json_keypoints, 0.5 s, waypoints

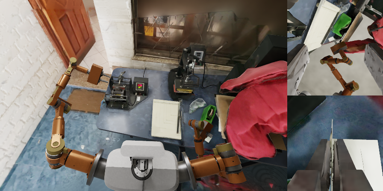R 282 -536 96, -6 -72 -69, -72 51 -47, 1. L 662 317 303, -10 -91 -40, 45 -40 80, 41. Camera -140 -3 1265, 56 1 -83, 4 -100 1
{"right": {"points": [289.3, -449.9, 179.5, 289.5, -541.5, 101.3, 274.4, -530.9, 91.6]}, "left": {"points": [673.4, 426.3, 350.6, 675.6, 304.7, 327.0, 647.7, 329.2, 278.0]}}

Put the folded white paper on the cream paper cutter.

{"right": {"points": [282.7, -410.6, 231.4, 294.7, -506.7, 159.9, 281.4, -497.6, 148.1]}, "left": {"points": [673.3, 426.1, 350.7, 675.7, 304.4, 327.4, 647.4, 329.2, 277.8]}}
